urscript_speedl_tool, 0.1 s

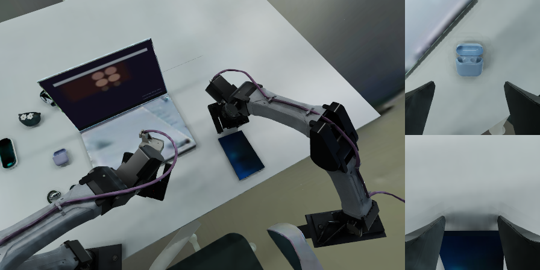R 92 819 398, -10 96 28, 93 0 36, 66. L -160 742 175, 12 89 44, 96 1 -28, 86. Camera 835, 0 91 41, 100 0 0

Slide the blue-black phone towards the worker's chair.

speedl(in_tool([-0.129, -0.005, -0.036, 0.03, 0.02, -0.14]), a=5) # right
rq_move(61) # right
speedl(in_tool([0.000, 0.000, 0.000, 0.00, 0.00, 0.00]), a=5) # left
rq_move(0) # left
